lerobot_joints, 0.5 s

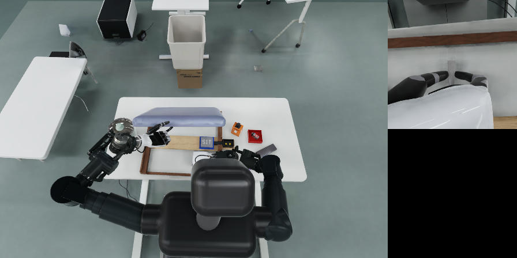R joints 65 -5 -9 54 -124 -20 23, 347 40 25, -1 0 -100, 6 100 0, 9, tips 9 159 161, 7 186 170, -6 152 121, -27 157 118, -48 161 114. L joints -95 75 1 -105 -88 30 29, 415 180 374, 75 -61 25, 19 -16 -97, 61, tips 38 115 191, 41 188 195, 43 128 145, 61 132 143, 79 133 137. Camera -109 29 1241, 50 3 -86, 4 -100 -1
{"right_j1.pos": 65.3, "right_j2.pos": -4.7, "right_j3.pos": -9.5, "right_j4.pos": 54.4, "right_j5.pos": -123.6, "right_j6.pos": -20.3, "right_j7.pos": 23.2, "right_grip.pos": 13, "right_thumb_x.pos": 9.3, "right_thumb_y.pos": 159.1, "right_thumb_z.pos": 160.7, "right_index_x.pos": 6.6, "right_index_y.pos": 185.8, "right_index_z.pos": 169.8, "right_middle_x.pos": -5.7, "right_middle_y.pos": 151.5, "right_middle_z.pos": 121.2, "right_ring_x.pos": -27.3, "right_ring_y.pos": 157.1, "right_ring_z.pos": 117.9, "right_little_x.pos": -48.2, "right_little_y.pos": 160.9, "right_little_z.pos": 114.1, "left_j1.pos": -94.7, "left_j2.pos": 74.7, "left_j3.pos": 0.7, "left_j4.pos": -105.1, "left_j5.pos": -88.0, "left_j6.pos": 29.7, "left_j7.pos": 29.2, "left_grip.pos": 92, "left_thumb_x.pos": 38.4, "left_thumb_y.pos": 115.0, "left_thumb_z.pos": 191.1, "left_index_x.pos": 41.2, "left_index_y.pos": 188.2, "left_index_z.pos": 195.0, "left_middle_x.pos": 42.9, "left_middle_y.pos": 128.4, "left_middle_z.pos": 145.5, "left_ring_x.pos": 61.5, "left_ring_y.pos": 132.3, "left_ring_z.pos": 142.6, "left_little_x.pos": 78.6, "left_little_y.pos": 133.3, "left_little_z.pos": 136.9}

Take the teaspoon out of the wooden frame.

{"right_j1.pos": 69.2, "right_j2.pos": -32.0, "right_j3.pos": -7.7, "right_j4.pos": 77.2, "right_j5.pos": -119.9, "right_j6.pos": -16.9, "right_j7.pos": 19.9, "right_grip.pos": 0, "right_thumb_x.pos": 9.3, "right_thumb_y.pos": 159.0, "right_thumb_z.pos": 160.9, "right_index_x.pos": 6.6, "right_index_y.pos": 185.9, "right_index_z.pos": 169.8, "right_middle_x.pos": -5.7, "right_middle_y.pos": 151.5, "right_middle_z.pos": 121.2, "right_ring_x.pos": -27.3, "right_ring_y.pos": 157.1, "right_ring_z.pos": 117.9, "right_little_x.pos": -48.2, "right_little_y.pos": 160.9, "right_little_z.pos": 114.0, "left_j1.pos": -94.2, "left_j2.pos": 75.6, "left_j3.pos": 1.0, "left_j4.pos": -106.8, "left_j5.pos": -87.9, "left_j6.pos": 29.6, "left_j7.pos": 28.4, "left_grip.pos": 97, "left_thumb_x.pos": 38.4, "left_thumb_y.pos": 115.3, "left_thumb_z.pos": 191.1, "left_index_x.pos": 41.2, "left_index_y.pos": 187.7, "left_index_z.pos": 195.0, "left_middle_x.pos": 42.9, "left_middle_y.pos": 128.4, "left_middle_z.pos": 145.4, "left_ring_x.pos": 61.5, "left_ring_y.pos": 132.3, "left_ring_z.pos": 142.6, "left_little_x.pos": 78.6, "left_little_y.pos": 133.3, "left_little_z.pos": 136.9}
